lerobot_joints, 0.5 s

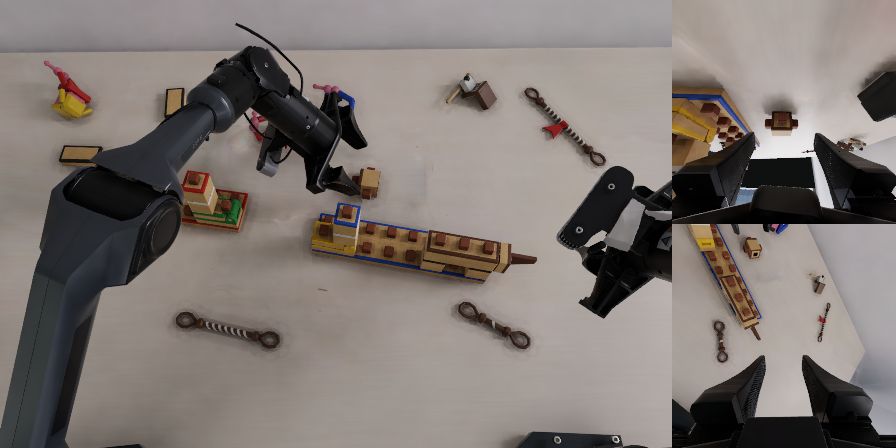R joints -4 56 -39 -2 44 -51, 249 -292 194, 57 3 -82, 69 -57 46, 47. L joints -24 147 -121 -43 66 -86, 440 -30 54, -9 -62 -78, 98 -17 3, 78. Camera -4 8 698, 47 -1 -88, -2 -100 0
{"right_j1.pos": -4.4, "right_j2.pos": 55.5, "right_j3.pos": -38.7, "right_j4.pos": -1.7, "right_j5.pos": 43.7, "right_j6.pos": -51.5, "right_grip.pos": 47, "left_j1.pos": -24.2, "left_j2.pos": 146.8, "left_j3.pos": -121.2, "left_j4.pos": -43.5, "left_j5.pos": 65.9, "left_j6.pos": -86.2, "left_grip.pos": 78}

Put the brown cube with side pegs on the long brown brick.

{"right_j1.pos": -4.7, "right_j2.pos": 55.6, "right_j3.pos": -39.1, "right_j4.pos": -1.5, "right_j5.pos": 43.9, "right_j6.pos": -51.7, "right_grip.pos": 48, "left_j1.pos": -24.6, "left_j2.pos": 148.1, "left_j3.pos": -122.2, "left_j4.pos": -43.8, "left_j5.pos": 66.5, "left_j6.pos": -86.3, "left_grip.pos": 79}
